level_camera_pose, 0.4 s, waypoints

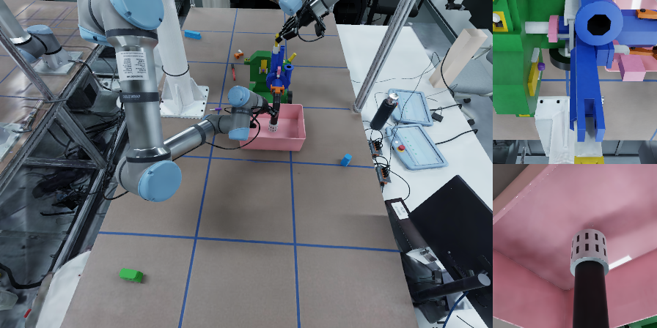R 117 828 885, 49 70 52, -72 -1 69, 49. L 141 591 1083, -71 71 5, -6 1 -100, 24. Camera 1012, 0 82 57, 100 0 0
R529707471549570552428499569049 L535648521429571505494501400024

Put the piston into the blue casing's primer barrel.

R529707471549570552428499569048 L535651521429571505494501400000
